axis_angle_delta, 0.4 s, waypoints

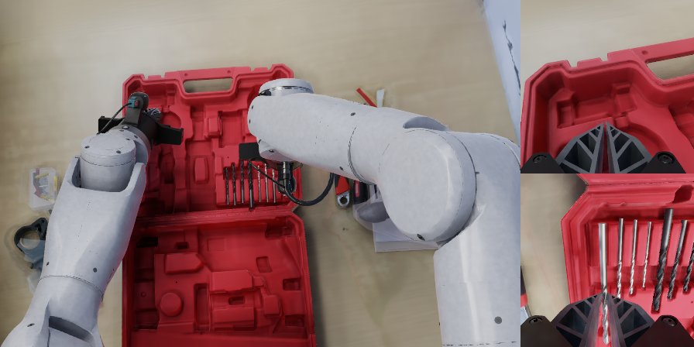R 516 -113 64, 16 -2 -99, 16 99 0, 4. L 664 89 32, 69 -25 -68, -35 -94 0, 2. Camera 110 4 1101, 36 -7 -93, -19 -98 0

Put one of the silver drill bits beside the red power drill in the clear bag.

right position: -1.1 -0.7 2.0; rotation: 0.64 -0.56 -0.52 0.2; gripper: 0.0
left position: -0.6 0.5 -1.0; rotation: 0.34 0.91 0.22 1.4
